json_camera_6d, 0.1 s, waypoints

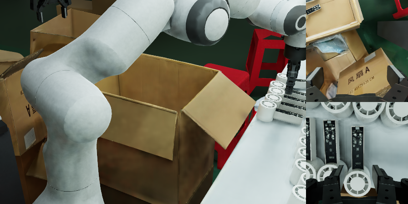R 456 -53 1242, 2 86 52, -36 49 -80, 38. L -357 -298 1326, -2 88 48, -73 31 -61, 85. Camera 688, 0 -88 -48
{"right": {"position": [0.456, -0.053, 1.242], "rotation": [0.934, 0.172, -0.314, -0.358, 0.488, -0.796], "gripper": 0.038}, "left": {"position": [-0.357, -0.298, 1.326], "rotation": [0.686, 0.360, -0.633, -0.728, 0.315, -0.609], "gripper": 0.085}}

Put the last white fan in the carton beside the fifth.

{"right": {"position": [0.466, -0.018, 1.261], "rotation": [0.933, 0.170, -0.316, -0.359, 0.488, -0.795], "gripper": 0.038}, "left": {"position": [-0.357, -0.298, 1.326], "rotation": [0.685, 0.360, -0.633, -0.728, 0.315, -0.609], "gripper": 0.085}}
